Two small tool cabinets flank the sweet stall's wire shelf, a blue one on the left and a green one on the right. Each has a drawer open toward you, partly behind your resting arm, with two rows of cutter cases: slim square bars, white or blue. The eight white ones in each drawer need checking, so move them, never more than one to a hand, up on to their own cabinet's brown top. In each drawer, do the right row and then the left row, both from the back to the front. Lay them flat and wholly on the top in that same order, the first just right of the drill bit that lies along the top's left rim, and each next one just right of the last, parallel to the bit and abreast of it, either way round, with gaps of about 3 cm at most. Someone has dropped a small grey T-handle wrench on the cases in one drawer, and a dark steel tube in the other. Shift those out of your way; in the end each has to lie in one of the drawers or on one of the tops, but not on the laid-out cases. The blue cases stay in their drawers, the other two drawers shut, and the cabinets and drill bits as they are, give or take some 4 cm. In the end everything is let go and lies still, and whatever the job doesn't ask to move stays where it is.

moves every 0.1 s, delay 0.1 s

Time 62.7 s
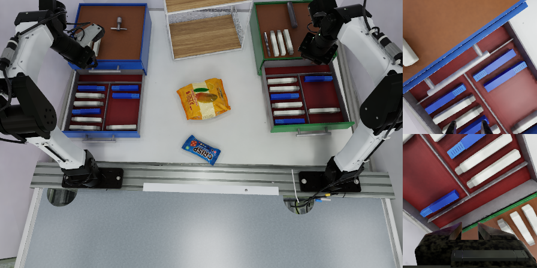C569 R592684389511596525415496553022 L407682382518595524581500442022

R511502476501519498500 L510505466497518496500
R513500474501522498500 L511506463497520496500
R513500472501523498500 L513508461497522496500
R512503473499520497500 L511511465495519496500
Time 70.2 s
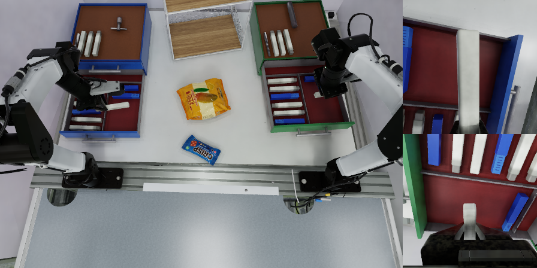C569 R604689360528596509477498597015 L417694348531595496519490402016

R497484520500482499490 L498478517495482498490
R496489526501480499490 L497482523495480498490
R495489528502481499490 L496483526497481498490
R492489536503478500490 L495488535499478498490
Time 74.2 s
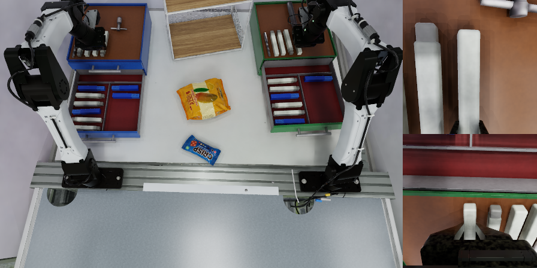C569 R590697416498596529400501492015 L407696410512595530599488498016

R498498502
R499498502
R499498501
R499498501
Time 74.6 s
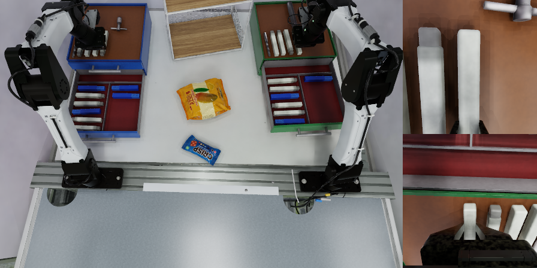C569 R590697416498596530400501491015 L406697411511595530599489499016

L501498499
L501498499
L501498499
L501498499
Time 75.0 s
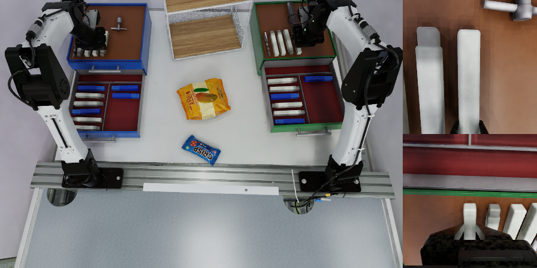C569 R590697416497595530400500491015 L407697411511595530599489499016

L501498499
R501499500500501500514 L500498499500500500514
R500499500500501500508 L500498499500500500506
R500499500500501500506 L500498499500500500505
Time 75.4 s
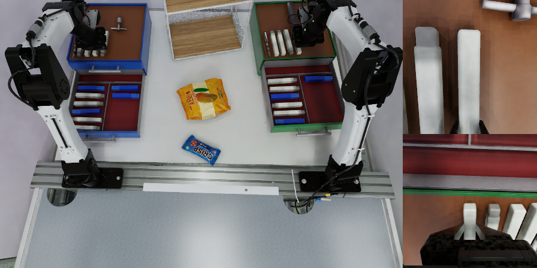C569 R590697416497595530400500491020 L407697411511595530599489498021

R501497501
R502497501
R502497501
R502497501
R502490501 L500491499
R502483501 L500483499
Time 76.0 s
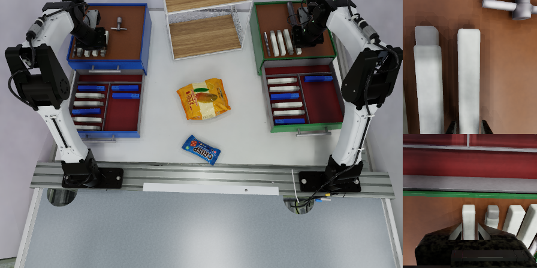C569 R589697416496595530400499491022 L407697411511595530599489498022

R501467500 L500468500
R500455501 L500454501
R500462497500495499500 L500460500501494500500
R501477492497489498500 L500473496499489500500
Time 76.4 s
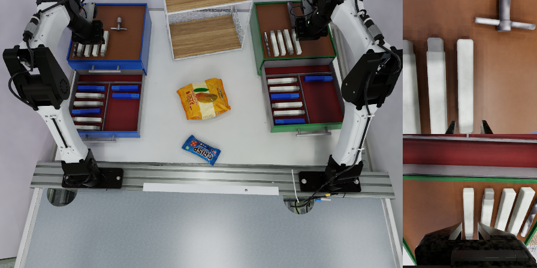C569 R589686418496594534400499491022 L407688412511594532599489498022

R500500483494482497500 L499492492496481500500
R498505480495475497500 L499496493497476500500
R496504480497470498500 L497495495500472501500
R496501477499468498500 L495493494501470501500
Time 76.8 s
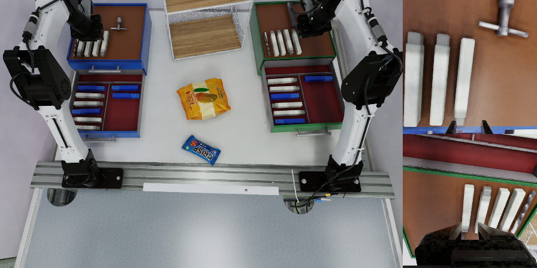C569 R588684414494595530402500478022 L408685411507595530599489513022

R495491478503467499500 L491493487501469502500
R494485479505467500500 L489492481502468502500
R493484481506466501500 L486491474503467502500
R493487482505466501500 L485490471504467503500
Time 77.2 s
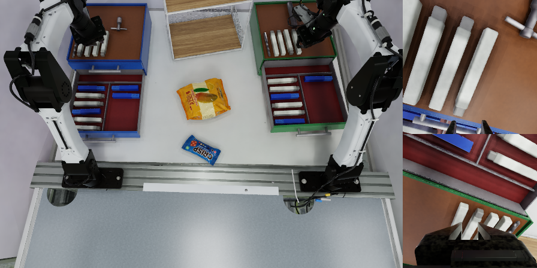C569 R587686407489596524410500456022 L408686408499596528593491535022

R493492480504466501500 L484490471504467503500
R493494478503466501500 L484491471504468503500
R492494476503466501500 L484497471503468503500
R492492477503466501500 L484503469502468503500
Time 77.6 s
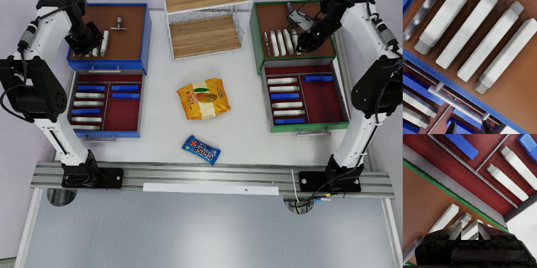C569 R585685401481596521429501430022 L405684397488596526577493563022

R492494475503467501500 L484513469502468503500
R493497474502467501500 L484522469502468503500
R494499477501474502500 L487518478503475503500
R494504479501475502500 L488521482504477503500
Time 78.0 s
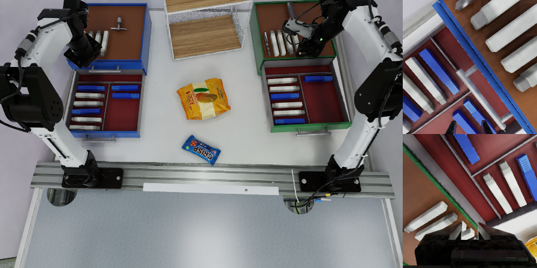C569 R584685397477596517448503415022 L402688388481596520559495580022

R493511480501476502500 L488524485505478503500
R494513480501477502500 L488526483504479504500
R493519483502477503500 L488529482503479504500
R492520486503477503500 L488528485504479504500
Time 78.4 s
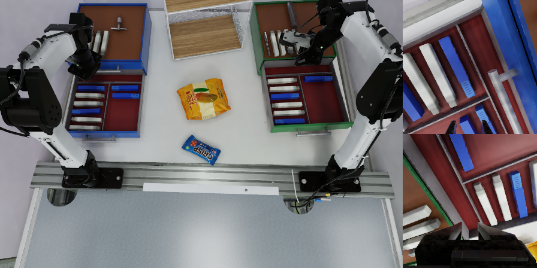C569 R583690390475596510468501405022 L400698380477596513540497592022

R492520488504478503500 L489526486504480504500
R492513492504482503500 L490518490504484503500
R493510494504483504500 L491514494504485503500
R493508495504484504500 L491513496503486503500
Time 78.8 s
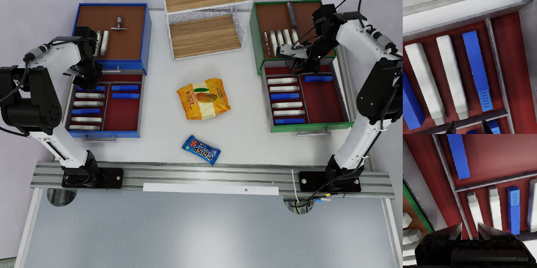C569 R582698387474596505483501401022 L399706376474596510525497597022

R494510494503484504500 L491514494502487504500
R494510493502485503500 L491515492500488504500
R494509494501487503500 L491517491499489504500
R494509493500488503500 L492517491498490504500
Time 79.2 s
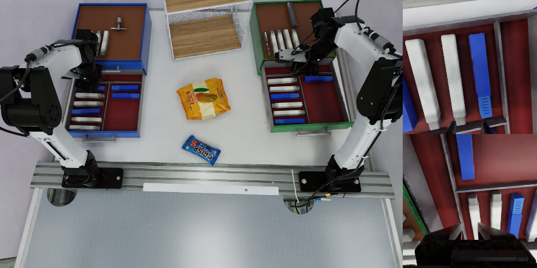C569 R582700386472596505495504400022 L398708376473596510514493599022

R495510493499489503500 L492518491497491504500
R495513492499490503500 L492519491497492503500
R495514492498491503500 L493518491497493503500
R495513493498492503500 L493515492497494503500
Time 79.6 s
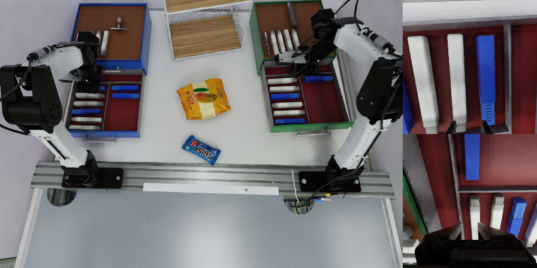C569 R582702386472596505502506400022 L398711375472596509507493599022

R495509494497494503500 L493513492497496504500
R495509494497495503500 L493511493496497504500
R495509493496496503500 L493510492496498504500
R496509493496496503500 L493509492496498504500
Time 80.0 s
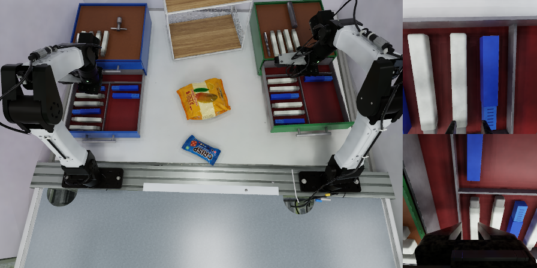C569 R581702386472596505504507400022 L398712375472596508504493600022

R496509493496496503500 L494508493496498503500
R496508493497497502500 L494508493497499503500
R497505494497498501500 L496506494497499502500
R499502496 L497503496
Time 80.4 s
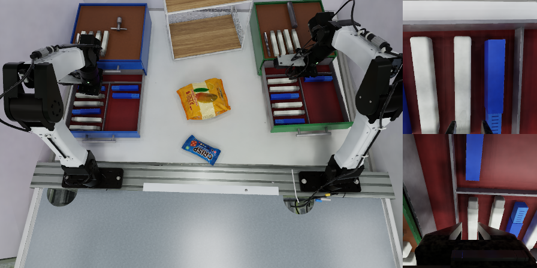C569 R581704385470595503507505400022 L397714374470595506503495600022

hold
hold
hold
hold
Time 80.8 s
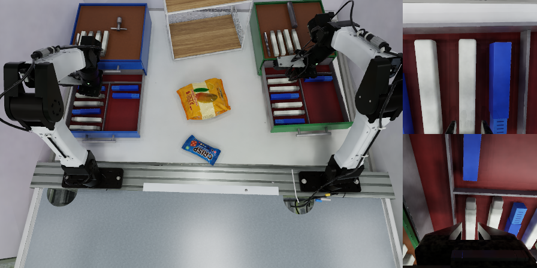C569 R580705385469595502508504400022 L396715374469595505503496600022

hold
R500498501
R500498501
R500498501
R500498502
R500498502
R500501503501501500505 L501502501500500500505
R500504503500501500505 L501505501499500500505
R500507503 L500508502
R500510502498501500500 L500510502498500500500
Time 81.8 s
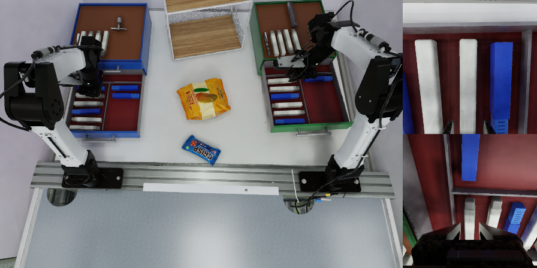C569 R580705384469595501508503400027 L396715373469595504503496600026

R500509502 L500508503
R500509502 L500507503
R500508502499501500500 L500507504500500500500
R500508502499501500500 L500507504
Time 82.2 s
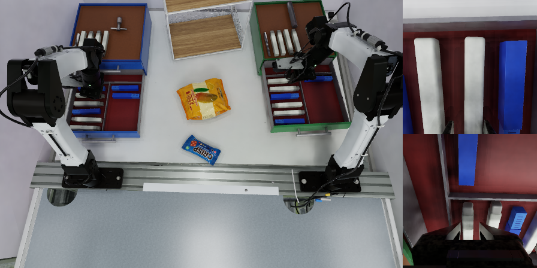C569 R580708384470595498508500400027 L396718373469595501503500600026

R500507502 L501507504
R500505502 L500504505
R499502503 L500501505
R499501503 L500500505
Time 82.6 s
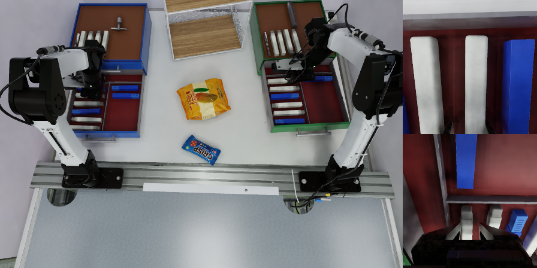C569 R580709384470595496508499400027 L396720372469595500503501600026

R499501503 L500500505
R500501503 L500500505
R500501502 L500500504
L501500503
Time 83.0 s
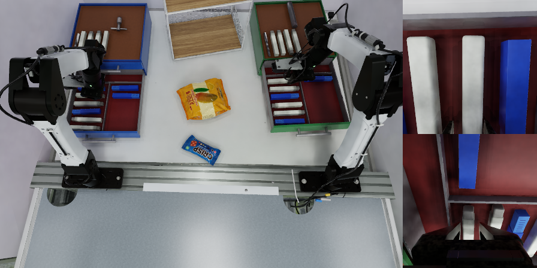C569 R580709384470595497508500400027 L396720373469595501503500600026

hold
hold
hold
hold
